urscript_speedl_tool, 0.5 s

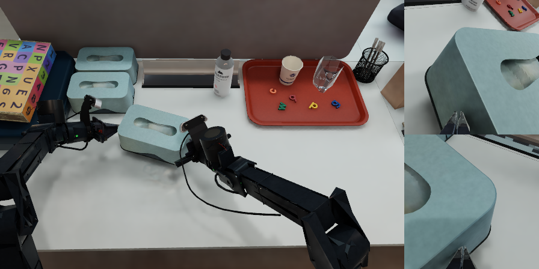R -15 750 457, -44 55 71, 85 0 53, 0. L -231 748 500, 79 43 44, 61 -47 -64, 0. Camera 851, 2 84 54, 100 -2 0

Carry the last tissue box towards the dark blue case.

speedl(in_tool([0.043, -0.139, 0.107, 0.26, 0.14, -0.14]), a=5) # right
rq_move(255) # right
speedl(in_tool([-0.045, -0.053, -0.177, 0.38, 0.32, -0.15]), a=5) # left
rq_move(255) # left
